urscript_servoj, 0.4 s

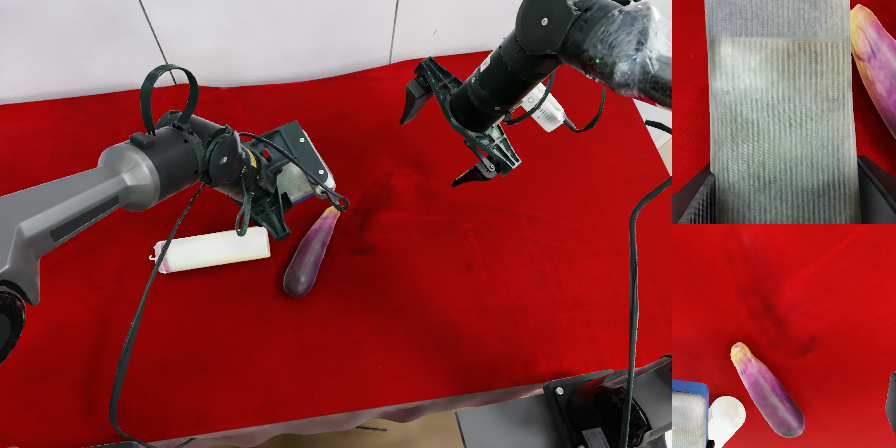R joints 11 98 -73 19 61 62, 337 -167 178, 7 34 -94, -83 -50 -25, 99. L joints -35 109 -69 -2 35 36, 341 55 106, 26 -23 -94, -92 -37 -16, 51. Camera -4 15 715, 42 -6 -90, -15 -99 0
servoj([0.1910, 1.7040, -1.2769, 0.3292, 1.0631, 1.0777]) # right
rq_move(3) # right
servoj([-0.6089, 1.9025, -1.2051, -0.0342, 0.6064, 0.6219]) # left
rq_move(124) # left

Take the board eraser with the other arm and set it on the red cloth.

servoj([0.1500, 1.6759, -1.2480, 0.3322, 1.1062, 1.0359]) # right
rq_move(0) # right
servoj([-0.3786, 1.9818, -1.2802, -0.3740, 0.7184, 1.2877]) # left
rq_move(179) # left
